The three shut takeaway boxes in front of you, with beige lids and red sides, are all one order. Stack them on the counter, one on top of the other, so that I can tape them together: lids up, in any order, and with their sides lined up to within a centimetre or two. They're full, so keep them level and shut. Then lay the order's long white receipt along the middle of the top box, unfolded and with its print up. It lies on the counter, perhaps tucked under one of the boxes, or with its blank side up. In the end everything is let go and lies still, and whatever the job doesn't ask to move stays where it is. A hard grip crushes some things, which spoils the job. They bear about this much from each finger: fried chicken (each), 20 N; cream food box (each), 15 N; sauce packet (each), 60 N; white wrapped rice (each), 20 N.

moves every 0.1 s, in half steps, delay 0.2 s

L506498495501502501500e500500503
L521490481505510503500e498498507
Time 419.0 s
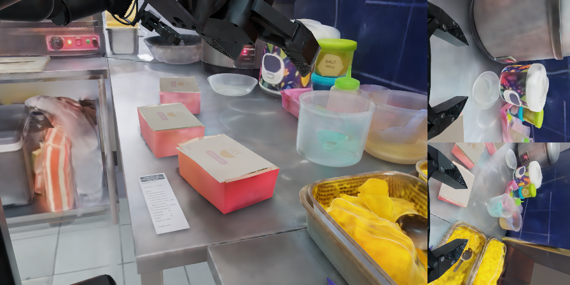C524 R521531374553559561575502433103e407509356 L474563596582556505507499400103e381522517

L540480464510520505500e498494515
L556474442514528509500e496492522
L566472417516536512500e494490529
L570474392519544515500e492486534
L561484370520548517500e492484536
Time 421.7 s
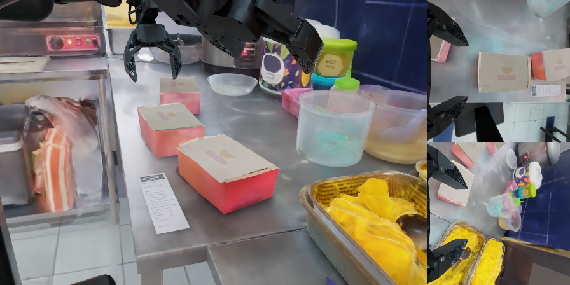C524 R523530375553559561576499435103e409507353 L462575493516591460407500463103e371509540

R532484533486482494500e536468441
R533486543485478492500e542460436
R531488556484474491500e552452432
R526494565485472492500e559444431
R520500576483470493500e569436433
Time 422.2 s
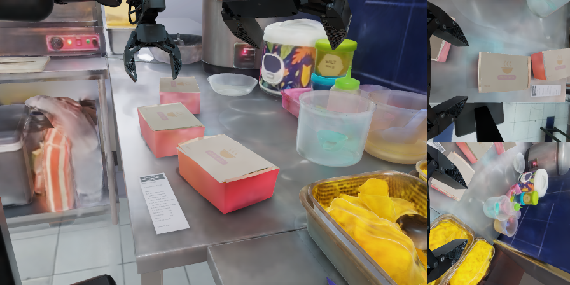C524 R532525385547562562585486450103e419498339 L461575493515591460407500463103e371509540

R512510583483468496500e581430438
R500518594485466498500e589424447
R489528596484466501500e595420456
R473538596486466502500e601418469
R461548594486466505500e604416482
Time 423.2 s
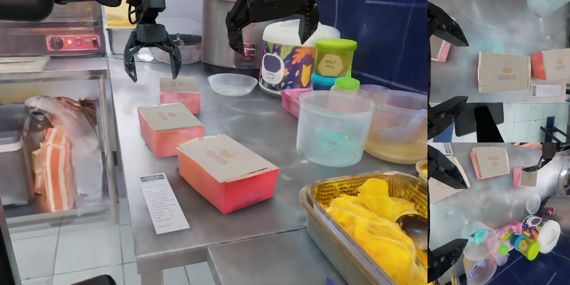C524 R525538428515575564598478503103e463463324 L461575493515591460407500463103e371509540

R412578533482478513500e596448559
R411576523482480513500e591456569
R419572511484482509500e581462573
R422566503484484509500e571472573
R428562492483486508500e560478573
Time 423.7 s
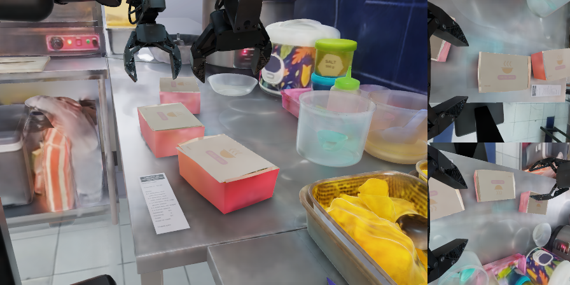C524 R502557439494584554596490525103e489449340 L461575493515591460407500463103e371509540

R437554489486488505500e551484569
R444548486487490506500e542490565
R454540485488492505500e534494556
R465532485491494502500e524496545
R474524489493496501500e517498534
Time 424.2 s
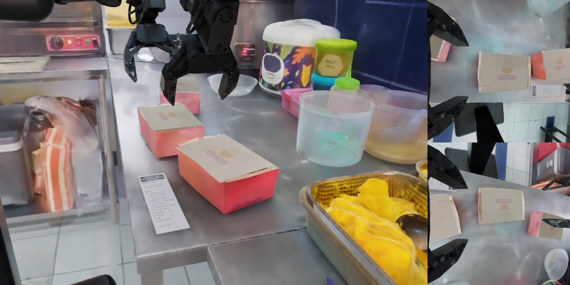C524 R489569438486589544594498534103e501445354 L461575493515591460407500463103e371509540

R486514491494498500500e510500520
R493506495e504500507
R496502498
R496502498
hold
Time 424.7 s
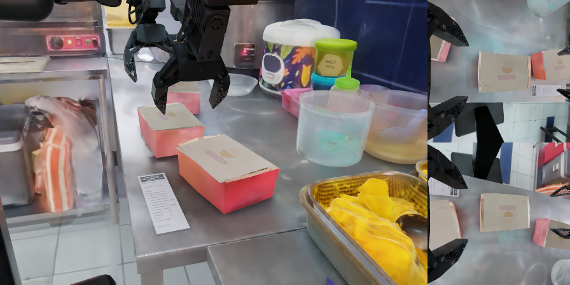C524 R485573436485591539593500537103e504444361 L461575493515591460407500463103e371509540

hold
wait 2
R499512501500500500460 L500512497500500500472
R496524504500500500460 L499524496500500500472
R494528505500500500460 L497530494500500500477
R494528505500498503460 L496530493500500500489
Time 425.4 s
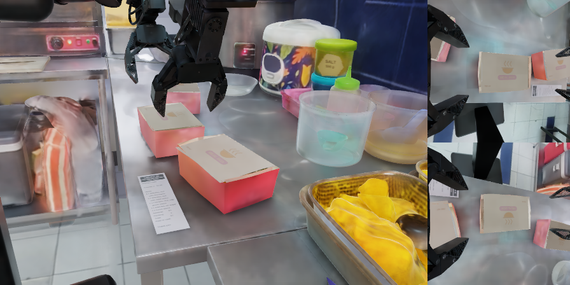C524 R484575436485591539593500537084e505446362 L461577493516591461407500463085e371509540

R494530505500500503460 L498530491
R496528504500500500460 L498528491
R496526504500500500460 L499528493
R498526504500500500469 L502528496
R498526504500500500483 L503526495
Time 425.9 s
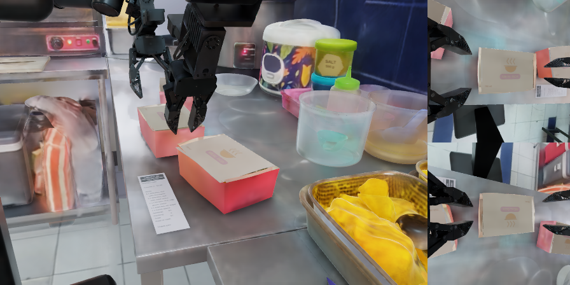C524 R482582437484591539593500537018e507451367 L461584492515591461407500463075e371510538

R498522504 L503524495
R498520504 L503520495
R500518506 L503518495
R500516503 L503516495
R500514503 L504516496
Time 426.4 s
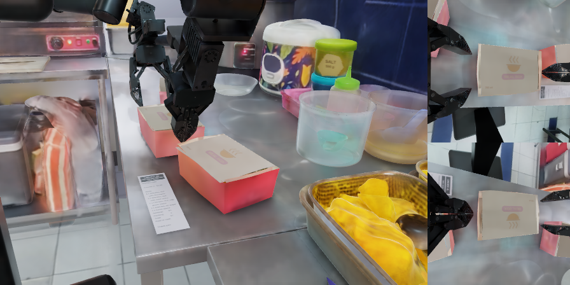C524 R482588438484591539593501537000e508455370 L461590491515591461407499463075e371512536

R500514503 L504514499
R501510504 L504510499
R500504506 L505506493
R500502508 L505504490
R500502508 L508502491
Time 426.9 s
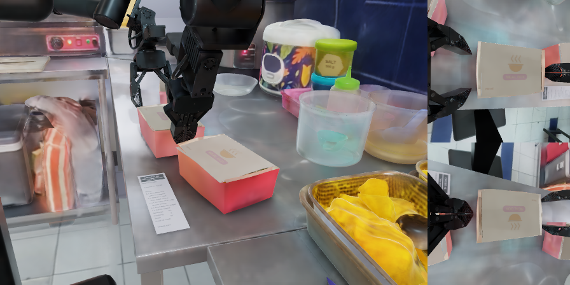C524 R482590439484591539593501537000e508458372 L461592490515591460407499463075e372512535

R500504508 L507504493
R500504508 L506504492
R498502507 L505504493
R500502506 L507502493
R500500508 L507500493
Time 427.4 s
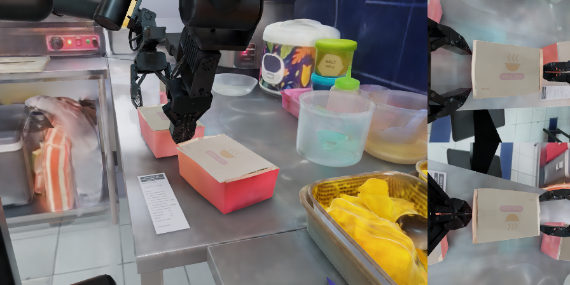C524 R481591441484591539593501537000e509459373 L462593488515591460407499463075e373513534

R499500511 L506500492
R499498511 L505500490
R499496511 L503500489
R498496513 L505498488
R499492514 L505494488
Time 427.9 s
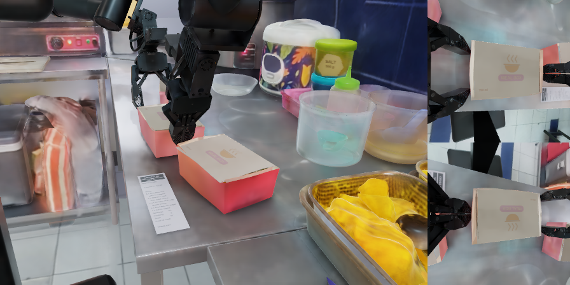C524 R481591441484591538593501537000e509459374 L462593488515591462407500463075e373514534

R498490515 L504492486
R496490514 L504492486
R496490514 L506494486
R496490514 L506494486
R496492514 L505494488
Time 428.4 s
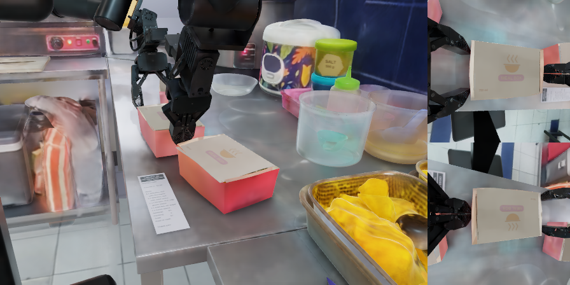C524 R481591441485591538593501537000e509459375 L462593488515591462407499462075e374514533

R496492514 L505494488
R496492514 L505494488
R496492514 L505494488
R496492514 L505494488
R496490517 L505492485
R493488519 L507490483
R495482521 L508486485
R495476521 L509480486
R494470524 L509472489
R494466527 L506468492
R494460529 L507462496
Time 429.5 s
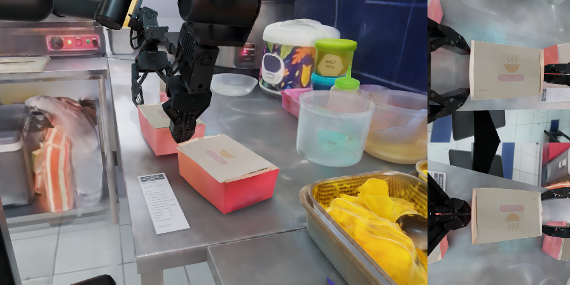C524 R481590441485592537593501536000e509458375 L462592488514591462408499462075e374514534

R494456532 L507460499
R494452538506500500500 L510456505497504497500
R492448542506502500500 L508454509497504497500
R493448546506502500500 L509454516497504497500
R493450549507500502500 L508456517497504497500
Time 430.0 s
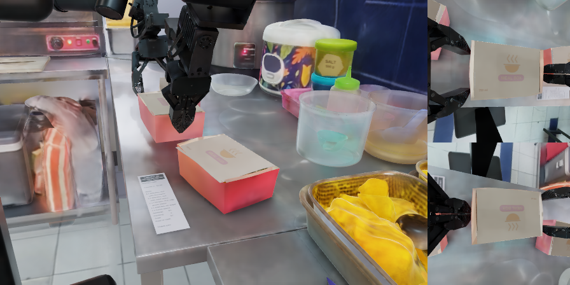C524 R481582444485592537594501535000e509453375 L463584491514591462407499463075e373512537

R493456552507500502500 L509462519497506497500
R493462549 L509468516497506497500
R492466548506500500500 L509474516497504497500
R493470546507500499500 L506476513497504497500
R492478536506498500500 L505484503
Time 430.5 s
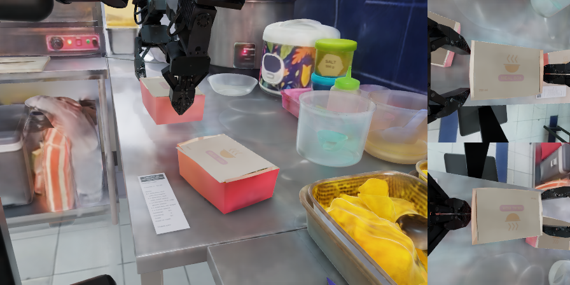C524 R480575452486592537595501533000e510449377 L463576499513591462406499465075e373508542

R491478535 L505484503497504497500
R492476539506500500500 L507482507497506497500
R494478538507500499500 L507486505
R494480538506500500500 L504488504
R492478542 L502488509
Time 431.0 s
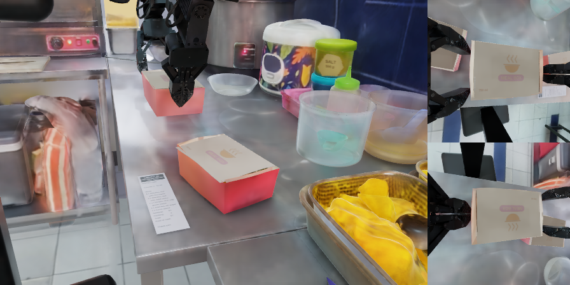C524 R480572457488592538595500531000e511448381 L464573505513591462406500467075e373505545

R494480538507500502500 L504490504
R492482539507500502500 L504492504497504497500
R493482544 L505490509496506498500
R495482539506500500500 L504492504
R495482539 L504492504
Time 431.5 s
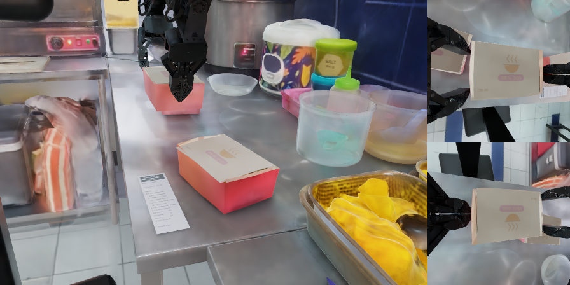C524 R479570461487592538595501530000e511447384 L464572509513591461405500468075e372503547

R493484544 L504490510
R495484539506500500500 L504492504
R494484538506502500500 L504494504497504497500
R492486542506502500500 L505494509497506497500
R495486539507500499500 L504494504
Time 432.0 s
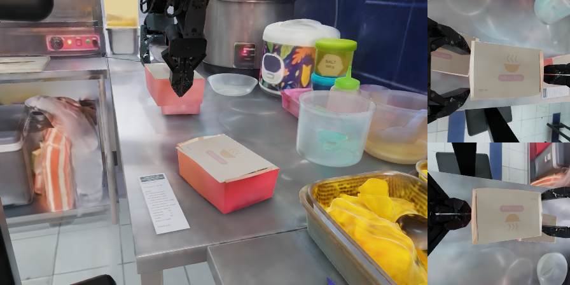C524 R479569466488592537596501528000e512447389 L464571514512591461405500469075e372501549

R495486539506500500500 L504494504
R493488544 L504494510496506498500
R494486551506500500500 L505496517496506498500
R494488551506502500500 L505496517
R494488551506502500500 L503496516497504500500
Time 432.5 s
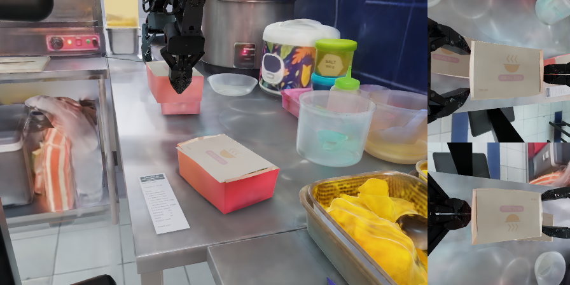C524 R478569471489592538596501527000e512448393 L465570520512591461404500471075e372500550

R494488551507502502500 L505496514
R496486549507502499500 L505496514496504498500
R498486540507500499500 L504496504
R496486541506500500500 L504496504
R495488545 L505496509497506500500
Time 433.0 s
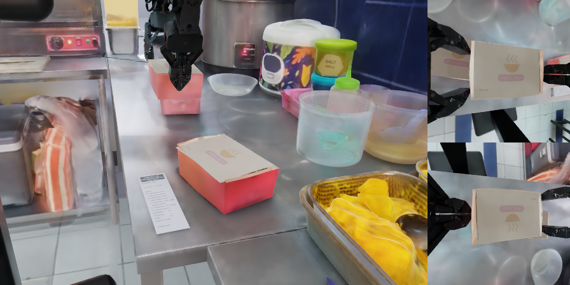C524 R478569478490592538597500525000e512450399 L465571527511591461404500473075e373498552

R494488551506502500500 L506496516497506500500
R497488551506502500500 L506498516496504498500
R496488549506502500500 L505498514496504498500
R494488551506502500500 L505498514496504498500
R496488552506502500500 L505498514496504498500
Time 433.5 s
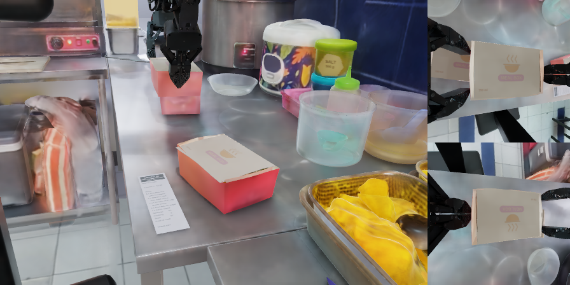C524 R477569484490592538597501523000e511451405 L466571533510591461403499475075e374497553

R498488540507500499500 L505498503
R498488540507502499500 L505496503497504497500
R496488547507502502500 L505498509497506497500
R496488552507502502500 L505498514
R498486552506504500500 L506498516
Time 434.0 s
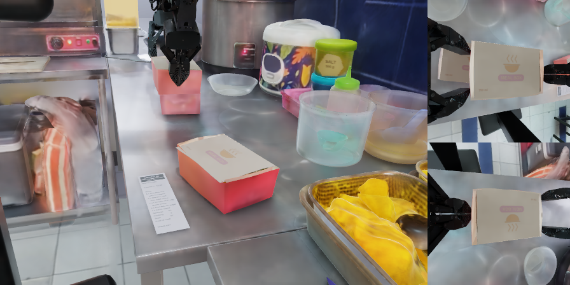C524 R476569490491592538598501522000e510452409 L466571539509591461403500477075e376496554

R497486551506502500500e495520515 L505498514496504498500
R497488551507502499500e495522512 L506498513496506498500
R494488548506504500500 L507500510496506501500
R499488538 L506500500
R501488537 L507498499
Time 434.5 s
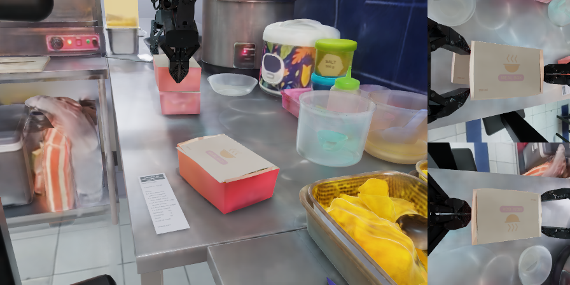C524 R475570498491592539598501519000e509456414 L466571548508591460402499480075e378495555

R499488538506502500500e497518505 L507500499496504498500
R499488538506502500500e496522504 L506500500496504498500
R498488537507504502500 L507500499
R499488535506502500500 L507500496
R500488533 L506500495496504498500
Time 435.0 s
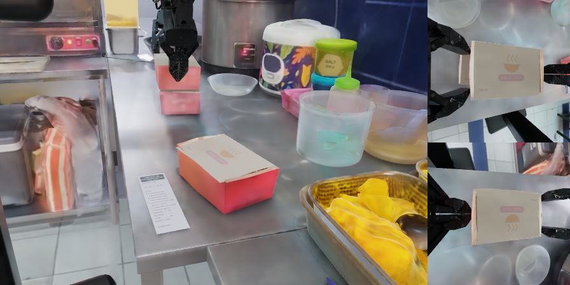C524 R475570502492592539598501518000e507459417 L466571552507592460402499480075e380495556

R498486531 L506500495496504498500
R498486531506502500500e497518500 L506500492496504498500
R500488530506502500500e497520500 L505500490
R498488528507504502500 L505500490
R501486528506502500500 L506500489
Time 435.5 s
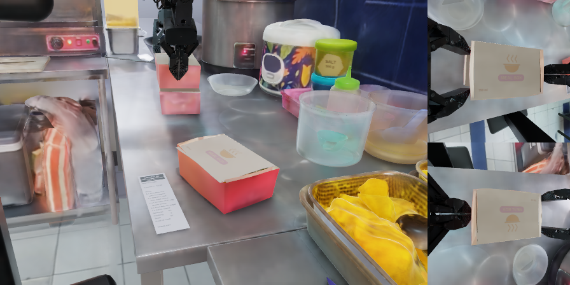C524 R475570505492592539598500518000e507461418 L466572555507592460402499481075e382494556

R501486528 L506500489
R500486530 L506500492496504498500
R498486528e496518501 L506500489496504498500
R498486528e496520498 L506500489e507494505
R498488528507504502500 L506500489496504498500e508494506
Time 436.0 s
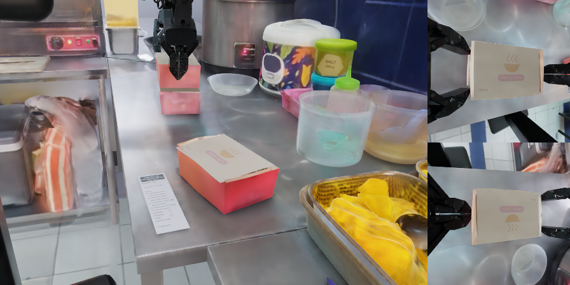C524 R475570507493592539598500517000e506462419 L467572557507592460402499482075e383494556

R501486531506504500500 L507498493497504497500
R501484531506502500500 L507498493
R500484530507500499500 L506500492
R500484527507500499500 L505500488
R500484524506502500500e499510499 L505500485
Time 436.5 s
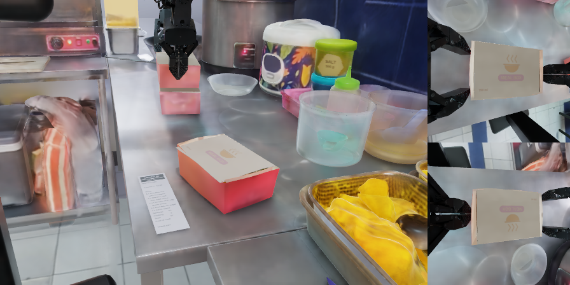C524 R474570509493592539599501516000e505465420 L467572559507592460402500483075e384493557

R500486521e499510499 L505500482
R500486521507502502500 L507500483
R500484521506500500500 L507500483
R502484523506500500500 L505500482
R500484521506500500500 L505500482
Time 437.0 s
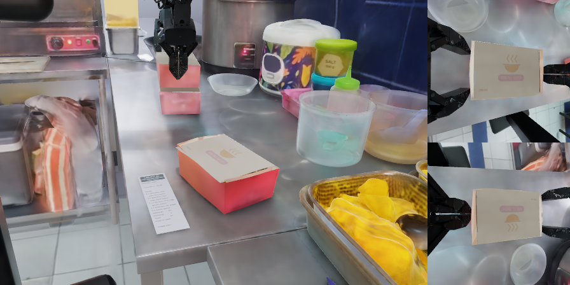C524 R474570510493592539599501516000e505467419 L467572559507592460402500482075e385493557

R500484521506500500500 L505500482
R500484521506500500500 L505500482
R500492521506502500500 L508508485496506498500
R502500523507504499500 L511518485496508498500
R502502523507504499500 L509518484496504498500
R502500520 L507514481
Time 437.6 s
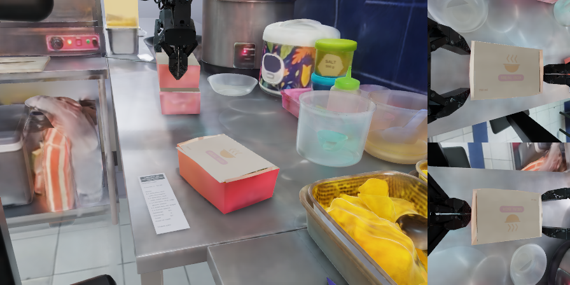C524 R474571510493592539599501515000e505467420 L467573560506591460401500484075e386493557

R502494517 L507508483
R501492516e499516493 L505506485
R502494511e498518489 L503504489
R503496506504500502500 L503502492
R504500499 L500502497
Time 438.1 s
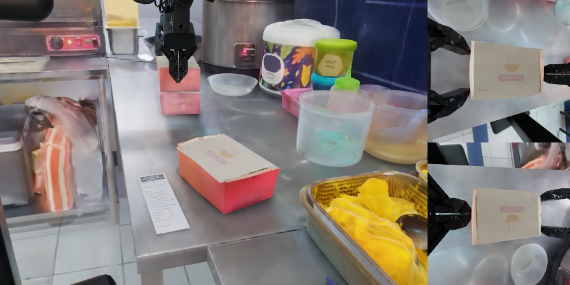C524 R474573510494591540599500515000e504470419 L467575560506591459401500484075e387494556

R507502493 L499502501497498500500
R507500483 L497498511
R506496473 L496496522
R507496481 L499496520
R506474489e507496481 L502466511
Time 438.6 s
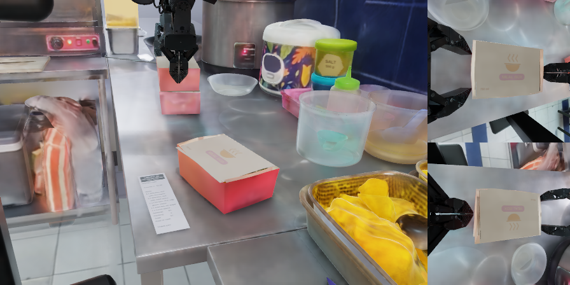C524 R474573507493591542599501515000e505471415 L466575562506590458401500484075e387493557

R506454492e510486481 L503434506
R504440499 L501420513e476460524
R507440496 L498422513e477456526
R509438498 L496422514
R510440496 L499420511
